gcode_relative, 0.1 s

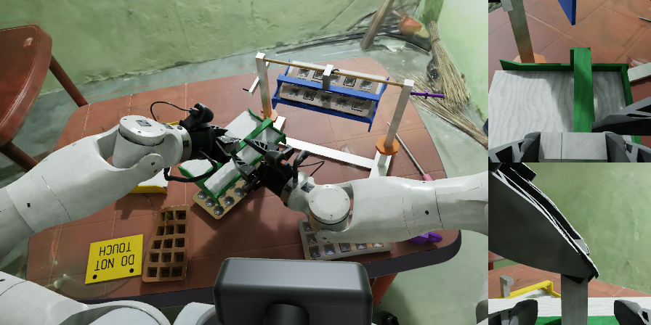R 452 128 210, 64 77 -3, 77 -64 0, 45. L 468 152 241, 59 -49 -64, -65 -76 -1, 33. Camera -4 -11 851, 54 17 -82, 9 -99 -14

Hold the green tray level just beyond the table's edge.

T1 G91 G1 X0.9 Y1.3 Z-0.5 A0.0 B0.0 C0.0 S44.5
T2 G91 G1 X0.0 Y0.0 Z0.0 A0.0 B0.0 C0.0 S0.0
